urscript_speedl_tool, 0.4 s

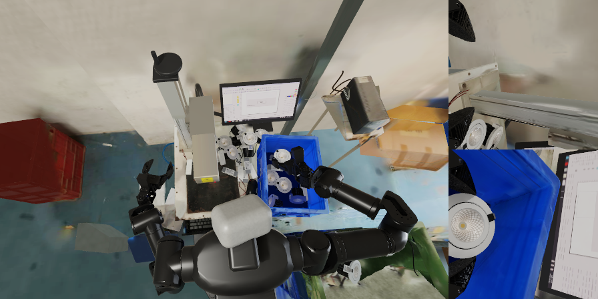R 289 1141 424, -23 68 70, 95 0 32, 88. L -347 1111 390, 16 29 94, 99 -2 -16, 92. Camera 1281, -2 93 37, 100 2 0

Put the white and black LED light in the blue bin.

speedl(in_tool([-0.055, -0.004, 0.086, -0.01, -0.01, 0.03]), a=5) # right
rq_move(54) # right
speedl(in_tool([0.000, 0.000, 0.000, 0.00, 0.00, 0.00]), a=5) # left
rq_move(0) # left
